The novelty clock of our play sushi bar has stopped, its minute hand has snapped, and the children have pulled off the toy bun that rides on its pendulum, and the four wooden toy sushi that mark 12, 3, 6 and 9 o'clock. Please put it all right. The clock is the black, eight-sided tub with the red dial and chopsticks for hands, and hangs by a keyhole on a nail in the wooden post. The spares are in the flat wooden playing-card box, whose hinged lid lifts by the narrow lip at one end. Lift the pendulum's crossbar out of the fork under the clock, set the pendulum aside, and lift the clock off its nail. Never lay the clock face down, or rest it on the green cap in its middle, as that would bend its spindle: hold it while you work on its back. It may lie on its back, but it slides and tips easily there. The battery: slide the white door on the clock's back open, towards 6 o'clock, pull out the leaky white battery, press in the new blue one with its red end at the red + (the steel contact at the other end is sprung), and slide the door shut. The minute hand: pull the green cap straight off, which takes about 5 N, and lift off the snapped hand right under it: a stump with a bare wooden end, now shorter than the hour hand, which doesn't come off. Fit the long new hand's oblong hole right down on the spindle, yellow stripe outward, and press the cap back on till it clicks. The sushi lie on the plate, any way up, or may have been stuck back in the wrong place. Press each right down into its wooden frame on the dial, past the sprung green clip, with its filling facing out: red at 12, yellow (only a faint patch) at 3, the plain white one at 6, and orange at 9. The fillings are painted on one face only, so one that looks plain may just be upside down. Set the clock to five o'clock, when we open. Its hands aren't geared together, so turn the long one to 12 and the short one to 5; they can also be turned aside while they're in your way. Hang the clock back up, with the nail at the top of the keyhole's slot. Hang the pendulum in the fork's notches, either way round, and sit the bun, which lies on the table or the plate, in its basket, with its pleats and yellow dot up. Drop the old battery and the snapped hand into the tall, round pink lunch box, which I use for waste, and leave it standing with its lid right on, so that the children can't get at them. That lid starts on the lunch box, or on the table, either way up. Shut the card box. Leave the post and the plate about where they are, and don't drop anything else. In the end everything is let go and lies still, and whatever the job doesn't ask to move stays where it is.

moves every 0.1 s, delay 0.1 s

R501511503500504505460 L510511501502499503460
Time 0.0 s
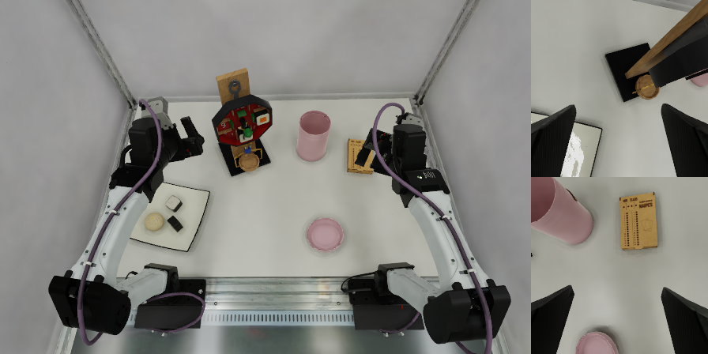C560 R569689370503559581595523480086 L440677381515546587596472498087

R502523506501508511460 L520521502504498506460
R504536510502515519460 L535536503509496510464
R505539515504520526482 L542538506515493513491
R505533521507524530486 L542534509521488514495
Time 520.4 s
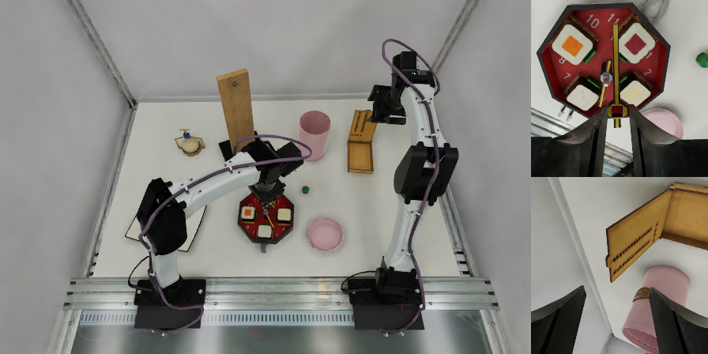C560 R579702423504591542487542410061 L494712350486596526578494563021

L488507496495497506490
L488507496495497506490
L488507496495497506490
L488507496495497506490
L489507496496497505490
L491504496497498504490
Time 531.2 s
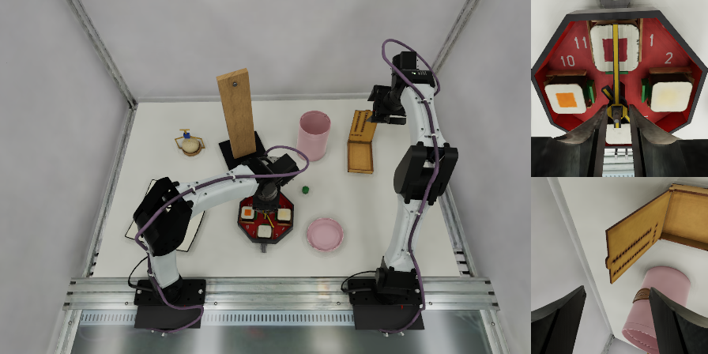C560 R579702423504591541487542410061 L493727349501596527599503488021

hold
hold
hold
hold
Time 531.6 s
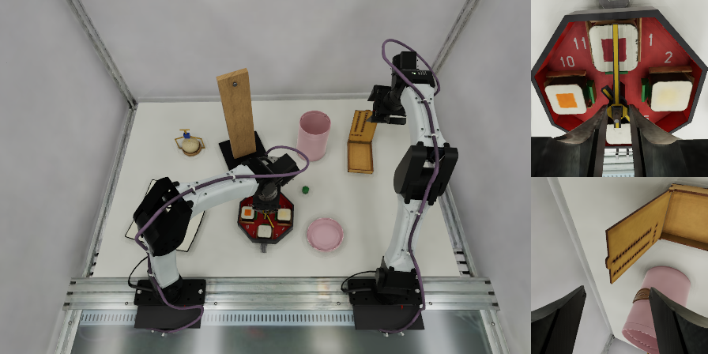C560 R579702423504591541487542410061 L493727349501596527599503487021

R500511505500499500500
R500519509500498500500
R500521510
R500526511
R500526509499497500500
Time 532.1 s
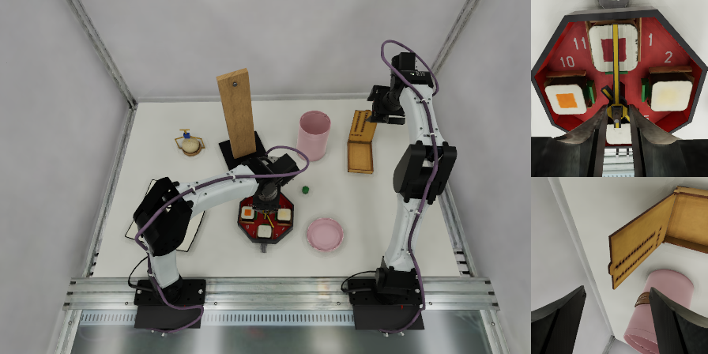C560 R580705425504591542487542410061 L493727349501596527599503487021

R500523508499497500500
R500520506499497500500
R499518505
R498516505
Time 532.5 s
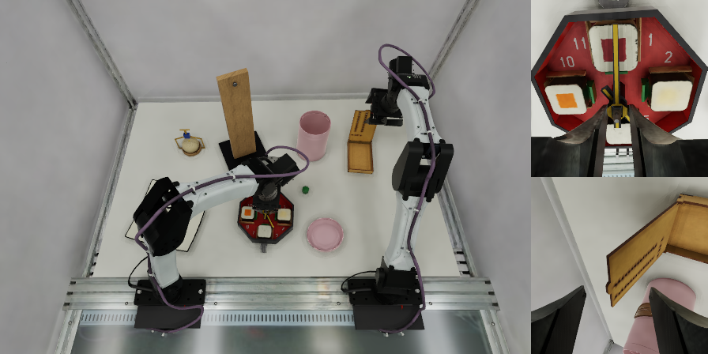C560 R580710427504591541488542410061 L493727349501596527599503487021

R498516505
R498517504
R498516504
R498514502
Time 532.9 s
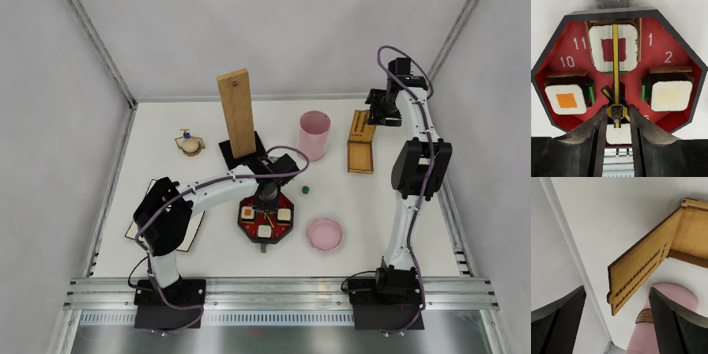C560 R580712428504591542488542410061 L493727349501596527599503487021

R498512501
R498510500
R498509499
R498509499
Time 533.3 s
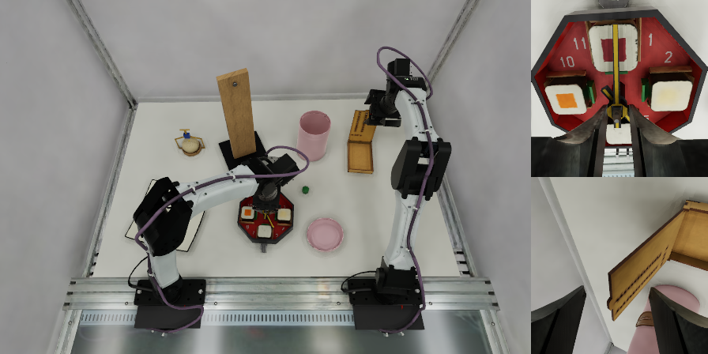C560 R580713429504591542488542410061 L493727349501596527599503487021

R498508499
R498506499
R498506499
R498506499
R498506499
R498506499
R498506499
R498506499
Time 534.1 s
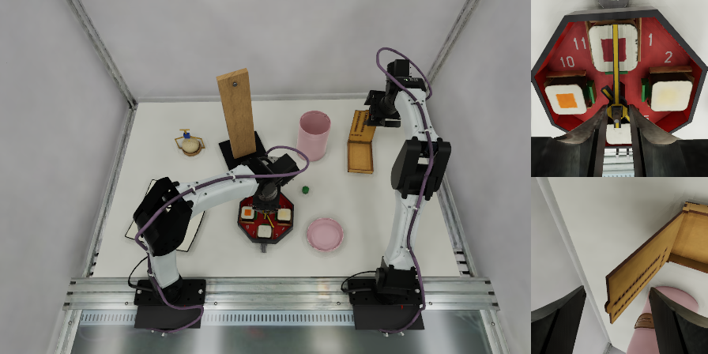C560 R580714429504591542489542410061 L493727349501596527599503487021

R498504499
R498505499
R498504499
R498504499
R498503499
R498503499
R498503499
R498503499
R498503499
R498503499
R498502500
R498501500
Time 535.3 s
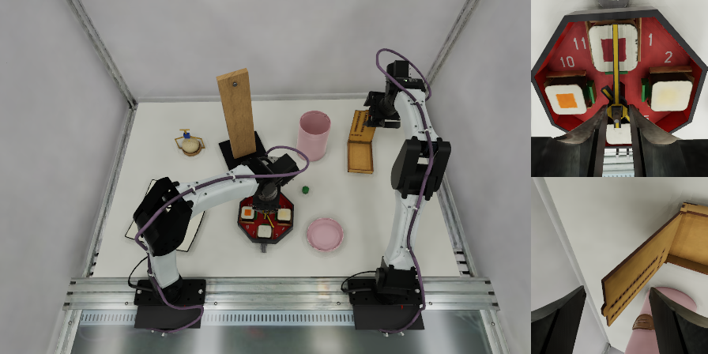C560 R580715429504591541489541410061 L493727349501596527599503487021

R499501500
R499492498503500500500
R499483497505500500500
R498484495504500500500
R499476496506500500500
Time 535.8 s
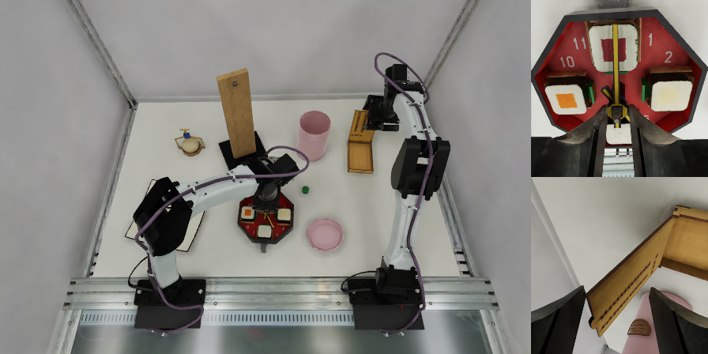C560 R580719427503592538489538408061 L493727349501596527599503487021

R499472497508500499500
R499473496507500500500
R499476495507500500500
R498477494507500500500
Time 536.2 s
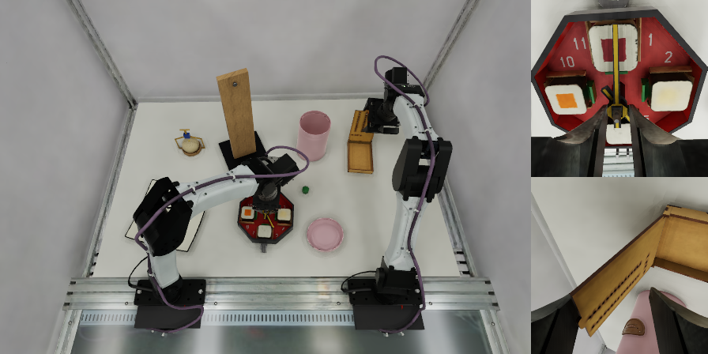C560 R580719425503592539489539409061 L493727349501596527599503487021

R498478489508500499500
R498476487509500499500
R498475487510500499500
R498474488511500499500
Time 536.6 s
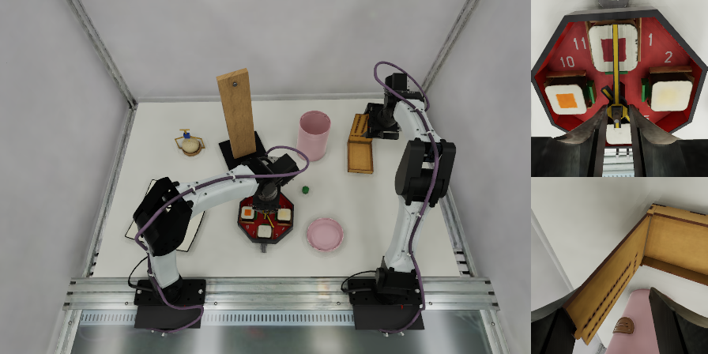C560 R579720420504592540489540409061 L493727349501596527599503487021

R498476490512500499500
R498478491511500499500
R499478495511500499500
R499479499510500499500
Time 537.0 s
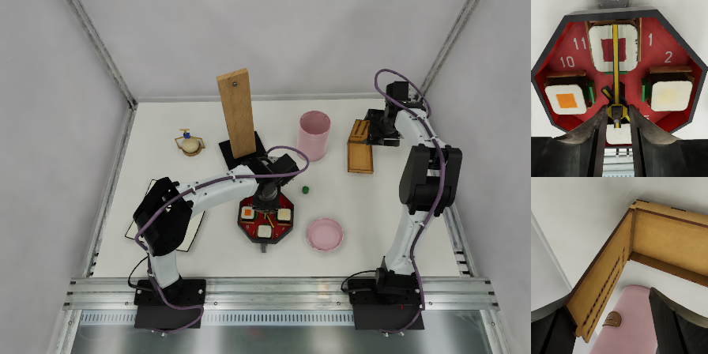C560 R578720415504590543490543411061 L493727349501596527599503487021

R499481500509500499500
R499483499508500499500
R499484497507500499500
R499484497507500499500
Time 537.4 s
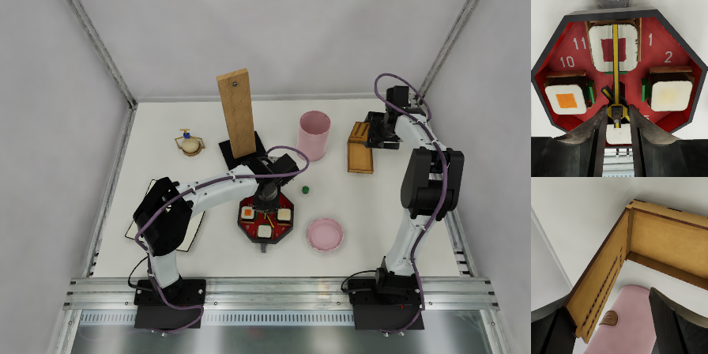C560 R578721413504589546490546412061 L493727349501596527599503487021

R499482499506500499500
R499480502506500499500
R500479503506500499500
R500479503506500499500
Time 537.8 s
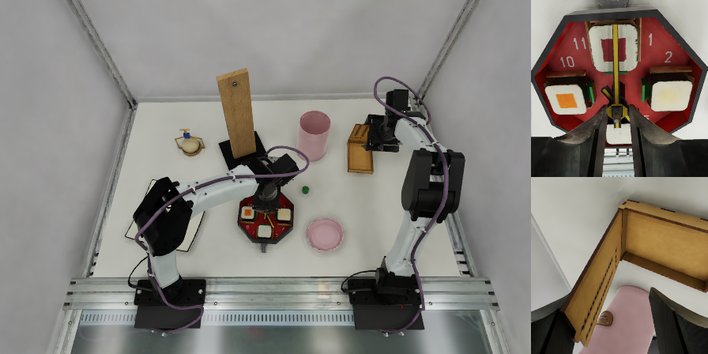C560 R578721412504588546490547412061 L493727349501596527599503487021

R500479503506500499500
R500480502505500499500
R499480502505500500500
R500480502505500500500
R499480502505500500500
R499480502505500499500
R499480502505500500500
R500480502505500500500
R499480502505500499500
R500480502505500499500
R499480502505500500500
R500480502505500500500
R500480502505500499500
R499480502505500499500
R499480502505500500500
R500480502505500500500
R499480502505500500500
R499480502505500499500
R499480502505500499500
R500480502505500500500
R500480502505500500500
R500480502505500499500
R499480502505500499500
R499480502505500500500
R500480502505500500500
R500480502505500500500
R499480502505500499500
R499480502505500499500
R499480502505500500500
R500480502505500500500
R500480502505500499500
R499480502505500499500
R499480502505500500500
R499480502505500500500
R500480502505500500500
R500480502505500499500
R499480502505500499500
R499480502505500499500
R499480502505500500500
R499475495510500499464
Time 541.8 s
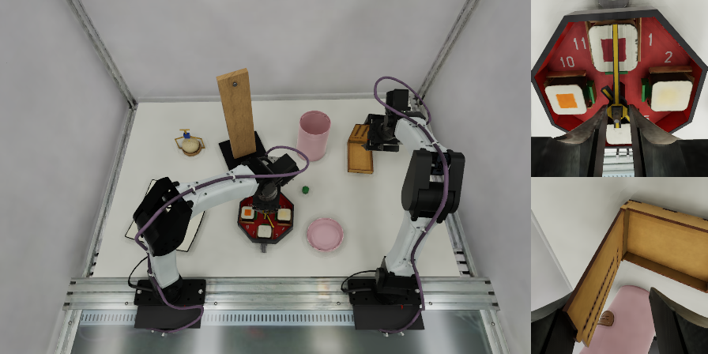C560 R578721412504588547490547412061 L493727349501596527599503487021

R499470489516501498464
R498475482518501498473
R498478483520501498500
R499485489521501498500
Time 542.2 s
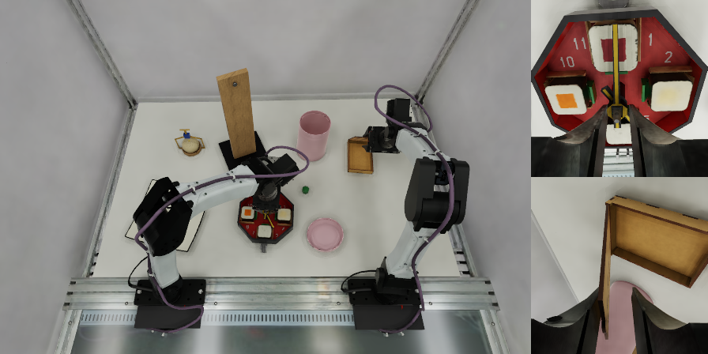C560 R577721405505585552490552415026 L493727349501596527599503487021

R499493490519501498500
R499497491519501498500
R499495492520500498500
R499493495521501498500
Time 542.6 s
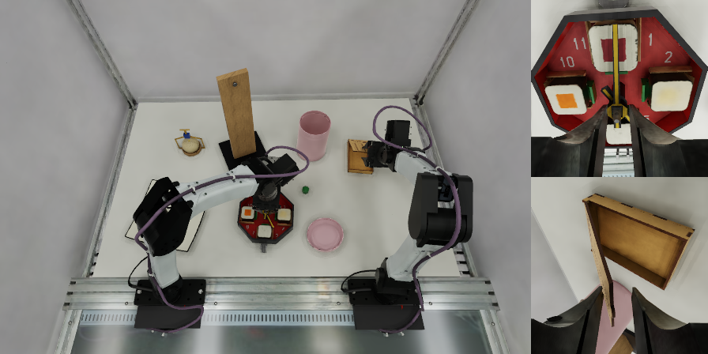C560 R577727396506579560490561421026 L493727349501596527599503487021

R499490498520500498500
R499488504519500498500
R499487506517500498500
R499488507516500498500
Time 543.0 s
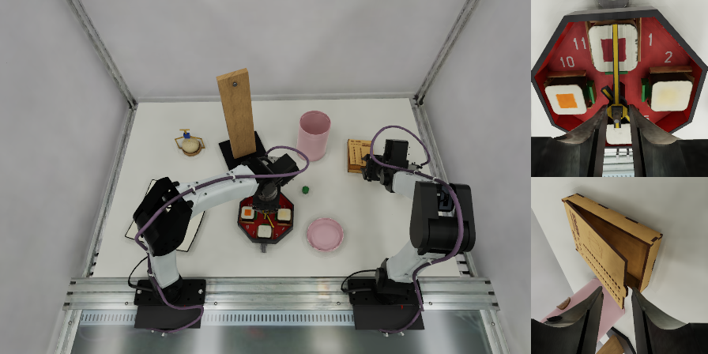C560 R576732391507574567491567426026 L493727349501596527599503487021

R499490507515500498500
R499491507514500498500
R499492508512500498500
R499493508511500498500
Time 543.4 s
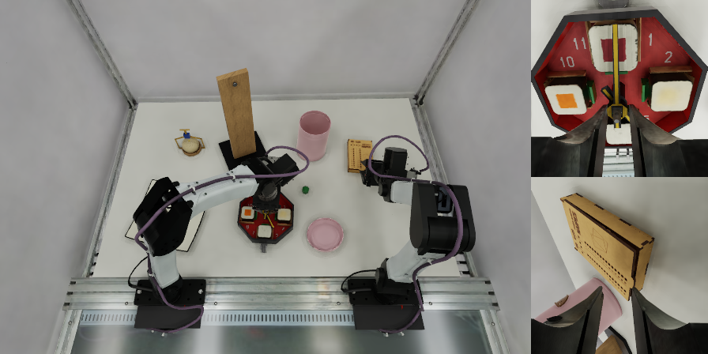C560 R576734390507569572491573432026 L493727349501596527599503487021

R499496508509500499500
R500499506508500499500
R499499506507500499500
R499498506507500499500
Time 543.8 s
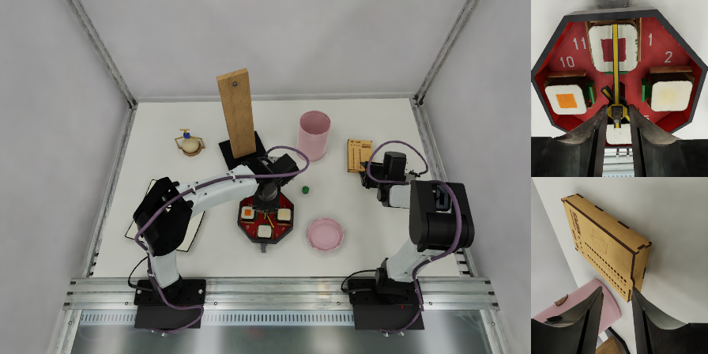C560 R576736389508565575492576435026 L493727349501596527599503487021

R499494506506500499500
R499492507506500499500
R499491507505500499500
R499491506505500499500
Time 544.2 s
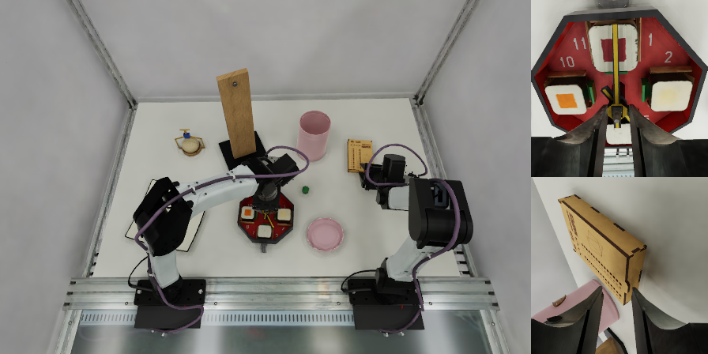C560 R576737390508564577492577437026 L493727349501596527599503487021

R499492505504500499500
R499493505504500499500
R499493505504500499500
R499493505504500499500
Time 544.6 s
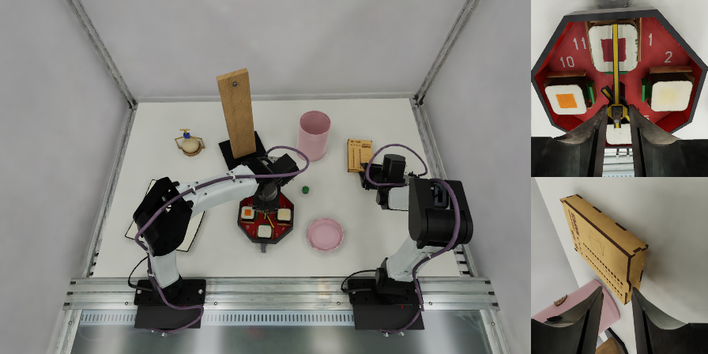C560 R576736390508563577492578437026 L493727349501596527599503487021

R499493505503500499500
R499493505503500499500
R499493505503500499500
R499493505503500499500
R499493505503500499500
R499493505503500499500
R499493505503500499500
R500493505503501499500
R501494505503501499500
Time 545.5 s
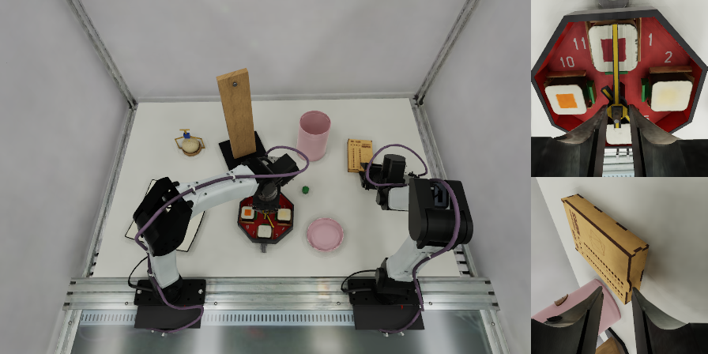C560 R576736390508563577492578438026 L493727349501596527599503487021

R501494504
R500495504
R500496503
R500496503
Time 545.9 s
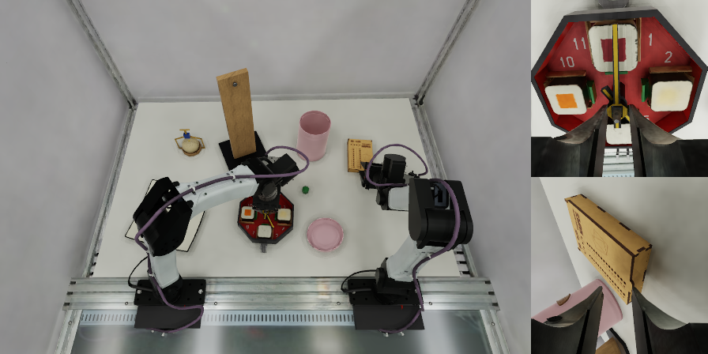C560 R576736390508562578492579439026 L493727349501596527599503487021

R500496503
R500497502
R500497502
R500497502
R500496502
R500497502
R500497502
R500497502
R500497502
R500497502
R499489498503500500500
R498480493505500499500
R497475487505500499500
R497472484504500500500
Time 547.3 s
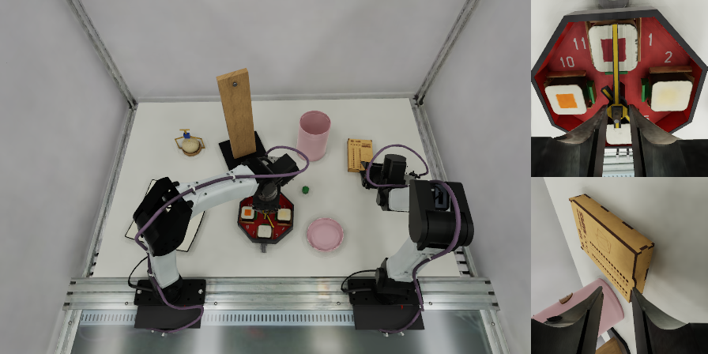C560 R576733390509560580492580441026 L493727349501596527599503487021

R497474482499500500500
R497480478493500501500
R497492480491500501500
R497500485492500501500
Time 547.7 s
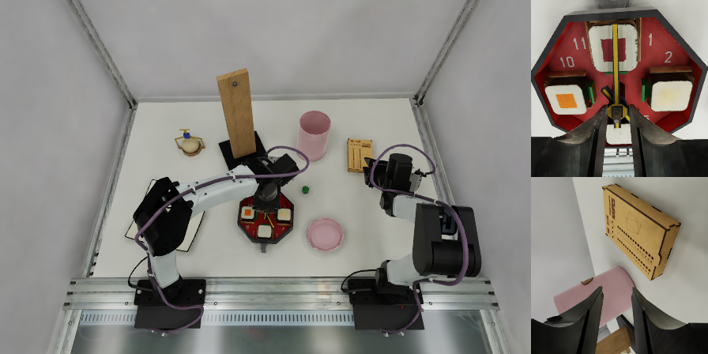C560 R576723386509555583493583445026 L493727349501596527599503487021

R498506492493500501500
R498506496495500501500
R498502498497500501500
hold
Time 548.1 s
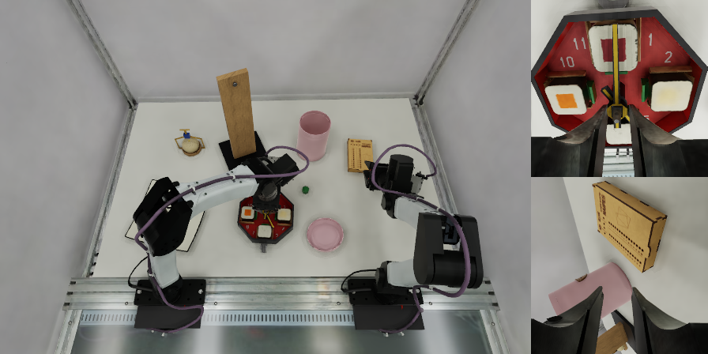C560 R576723383509559580493581441026 L493727349501596527599503487021

hold
R493500499497495498512 L500500499499499498515
R488500499496490495512 L500500499499499498515
R483499499494481490509 L501500498499499498513
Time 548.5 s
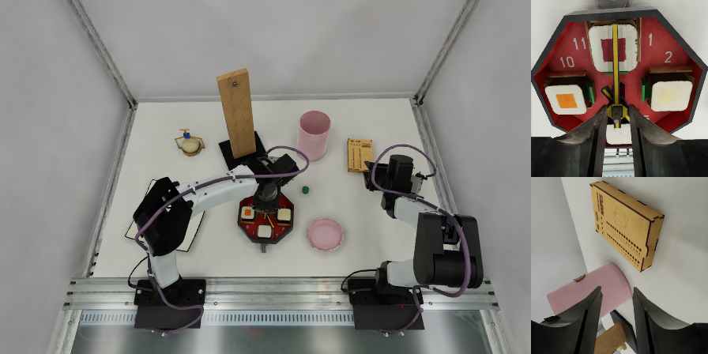C560 R575724383509560579494580440033 L493727349501596527599503487027

R480496500494474486500 L503496501
R478495499493468484500 L510488506502499495500
R476498496491464483500 L514482509503499493500
R473502492489462482500 L514481509503499493500
